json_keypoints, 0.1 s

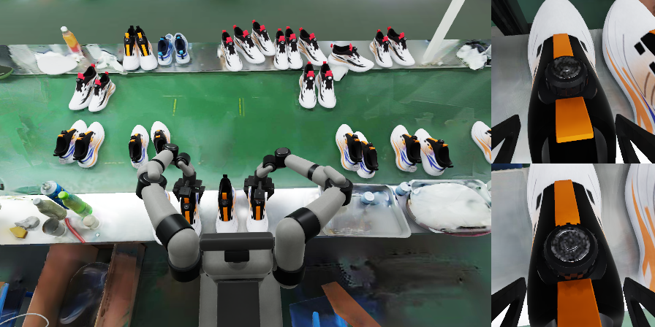R 313 -94 96, -42 10 -90, 14 99 4, 83. L 310 207 94, -61 11 -79, 12 99 4, 84. Camera -179 -4 1315, 48 -3 -88, -5 -100 1
{"right": {"points": [363.2, -105.4, 204.6, 305.5, -144.9, 94.3, 319.8, -42.8, 98.5]}, "left": {"points": [382.5, 194.3, 188.8, 316.1, 258.9, 96.6, 303.2, 156.0, 92.1]}}

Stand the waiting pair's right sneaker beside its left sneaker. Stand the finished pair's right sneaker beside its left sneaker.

{"right": {"points": [362.2, -106.9, 204.9, 303.9, -149.8, 94.6, 319.2, -41.2, 98.9]}, "left": {"points": [382.5, 194.1, 187.8, 317.0, 262.4, 95.9, 302.5, 153.7, 91.0]}}
